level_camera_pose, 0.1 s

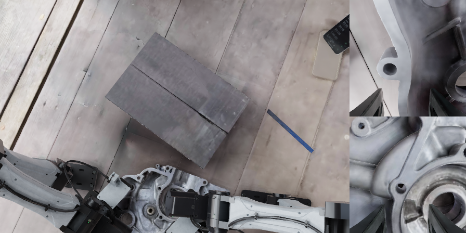R 38 1007 -119, -25 94 -22, -75 -4 66, 41. L -193 1019 -103, 0 100 -1, 81 -1 -58, 45. Camera 1066, 0 99 15, 100 0 0
R509752220475594478425496566041 L452755224500600499581499442045

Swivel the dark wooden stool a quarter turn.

R511751220475594477426496567042 L452754225499600500582501443045
